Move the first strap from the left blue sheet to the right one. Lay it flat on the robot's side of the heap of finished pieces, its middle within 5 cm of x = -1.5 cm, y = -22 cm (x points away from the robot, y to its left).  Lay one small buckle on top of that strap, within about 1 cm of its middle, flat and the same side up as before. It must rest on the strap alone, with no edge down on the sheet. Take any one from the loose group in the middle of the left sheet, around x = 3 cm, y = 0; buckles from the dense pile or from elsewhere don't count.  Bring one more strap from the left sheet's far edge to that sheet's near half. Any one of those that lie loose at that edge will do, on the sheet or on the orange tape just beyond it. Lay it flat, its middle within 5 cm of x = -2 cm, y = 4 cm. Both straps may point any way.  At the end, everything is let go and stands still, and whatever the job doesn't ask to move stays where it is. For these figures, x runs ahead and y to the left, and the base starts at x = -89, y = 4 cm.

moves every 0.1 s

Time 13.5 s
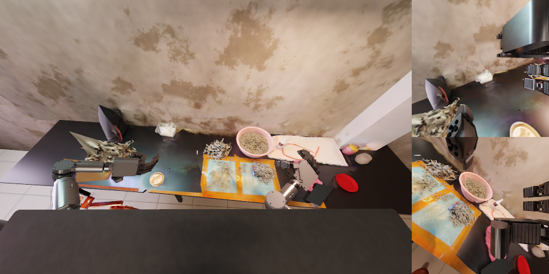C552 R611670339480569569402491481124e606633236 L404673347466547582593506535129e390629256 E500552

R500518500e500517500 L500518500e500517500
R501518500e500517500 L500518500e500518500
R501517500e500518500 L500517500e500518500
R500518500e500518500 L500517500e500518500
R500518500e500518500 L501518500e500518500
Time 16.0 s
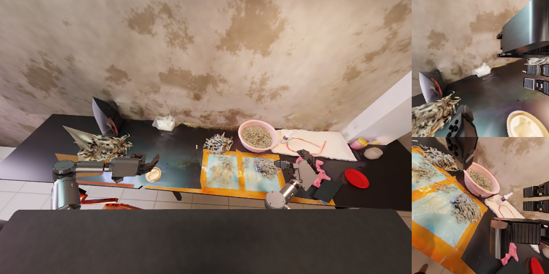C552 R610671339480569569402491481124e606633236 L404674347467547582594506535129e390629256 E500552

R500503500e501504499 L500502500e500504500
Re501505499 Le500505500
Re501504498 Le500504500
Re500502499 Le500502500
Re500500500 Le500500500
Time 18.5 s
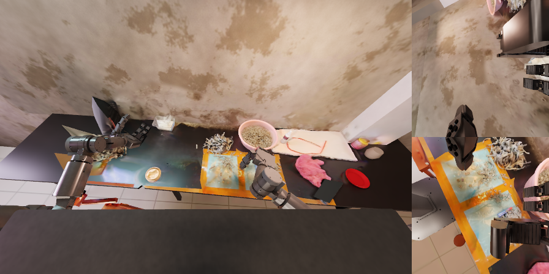C552 R562683344463593499419468452124e595632250 L404644391534445576535583544128e381622265 E500552

R453490501493483500500 L541458504525524528500
R453487499494482500500 L548465491524527527500
R454484498495481500500 L552470482523529526500
R455480498497480500500 L553481468521530525500
R455478498499480499500 L554490457520531524500
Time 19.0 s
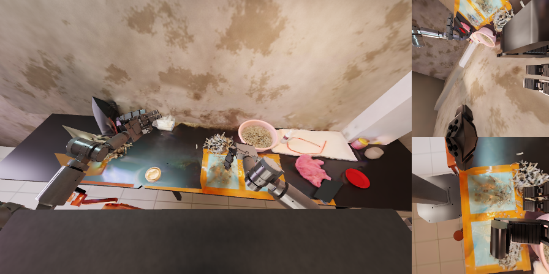C552 R537675343469593478440463429124e593629259 L432629381589456515524573564128e367616263 E500552

R456476497500480499500 L549502444518533523500
R457474496501479499500 L544510434516534522500
R461473495503481499500e490496508 L532516431513531519500
R465473495503483499500e487497503 L522521430511529518500
R471478496503486500500 L513521440508525514500
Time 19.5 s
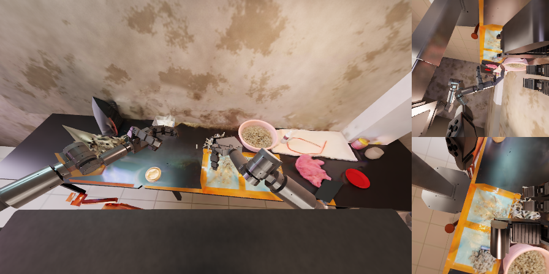C552 R516661341481594472469467411124e589627265 L453636344588495452538567564128e349597266 E500552

R477481497503489500500 L505517451505520510500
R486488498502493499500 L501512467503513507500
R492493498501496500500e492502492 L500507481502507504500
R496497499e492504490 L499504492501503502500
R498500499
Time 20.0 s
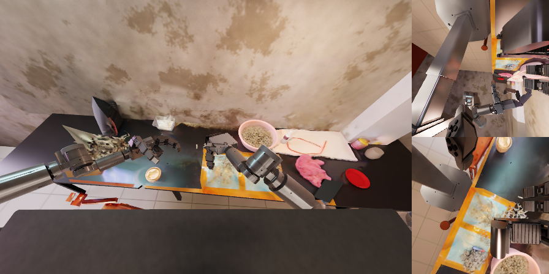C552 R510656340485595473478470407124e587627266 L453641331578505438542568559128e346588270 E500552

hold
hold
R500507500e500507500 L500507499e500507500
R500514500e500514500 L500514499e500514500
R500517500e500518500 L500518500e500518500
R500517500e500518500 L500518501e500518500
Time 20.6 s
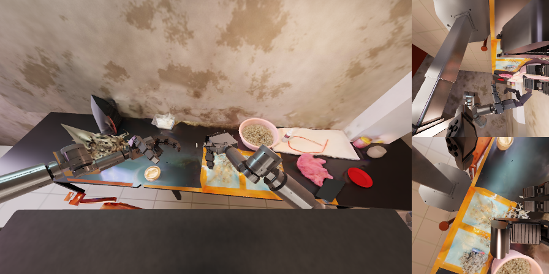C552 R510656340485595473478470407124e587626266 L453641331578505438543568559128e346588270 E500552

R500518500e500518500 L500518500e500518500
R500518500e500518500 L500518500e500517500
R500518500e500518500 L500518500e500517501
R500518500e500518500 L500518500e500517500
R500517500e500517500 L500517500e500517500
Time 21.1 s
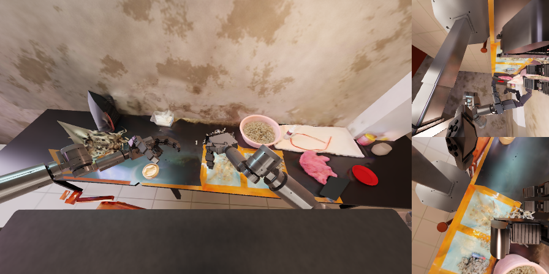C552 R510655340485595473478470407124e587626266 L453641331578506438542568559128e346588270 E500552

R500517500e500517500 L500518500e500517500
R500518500e500518500 L500518500e500517500
R500518500e500518500 L500517500e500517500
R500517500e500518500 L500517500e500517500
R500517500e500518500 L500518500e500518500
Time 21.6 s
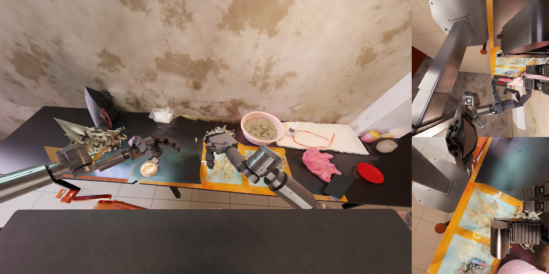C552 R510655340485595473478470407124e587626266 L453641331578506438542568560128e346588270 E500552

R500518500e500518500 L500518500e500518500
R500518500e500518500 L500518500e500517500
R500518500e500518500 L500518500e500517500
R500517500e500517500 L500517500e500517500
R500517500e500517500 L500517500e500517500
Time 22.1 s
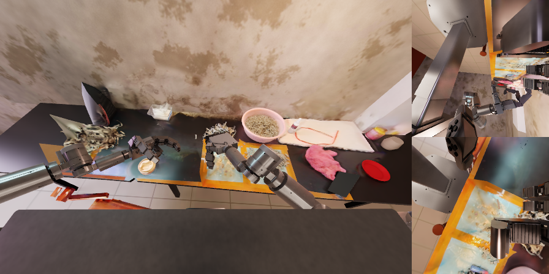C552 R510655340485595473478470407124e587626266 L453641331578506438542568560128e346588270 E500552

R500518500e500518500 L500518500e500517500
R500518500e500518500 L500518500e500517501
R500517500e500518500 L500517500e500517500
R500517500e500518500 L500517500e500517500
R500518500e500518500 L500518500e500518500
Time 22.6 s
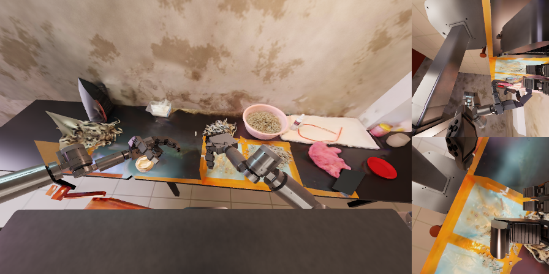C552 R510655340485595473478470407124e587626266 L453642331578506438542568559128e346587270 E500552

R500518500e500518500 L500518500e500518500
R500518500e500518500 L500518500e500517500
R500512500e500511500 L500512500e500511500
R500505500e500505500 L500506500e500505500
R500502500e500503501 L500503500e500503500
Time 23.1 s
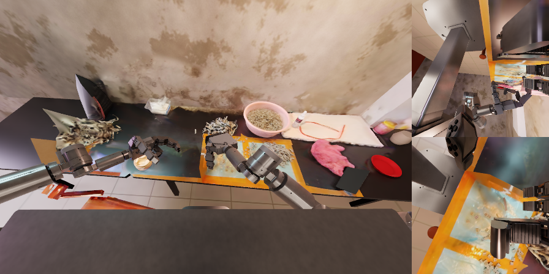C552 R510656340484595473478470407124e587626266 L453642331578506438542568560128e346588270 E500552

R500503500e500504501 L500502500e499503500
R500503500e500505501 L500503500e499503501
R500503500e499506501 L500503500e499503501
R500504500e500505500 L500503500e500504500
R500503500e500503500 L500502500e500503500
